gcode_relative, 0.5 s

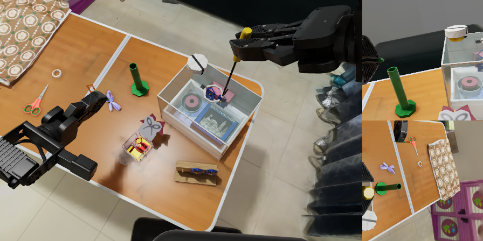R 442 -17 481, 37 71 -61, 87 -50 -6, 16. L 398 295 262, 84 -31 -45, -36 32 -88, 6. Camera 145 46 813, 37 6 -93, 15 -99 0

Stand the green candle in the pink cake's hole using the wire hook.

T1 G91 G1 X0.0 Y0.0 Z0.0 A0.0 B0.0 C0.0 S0.0
T2 G91 G1 X23.2 Y-88.3 Z16.0 A22.1 B-16.7 C-20.4 S0.0
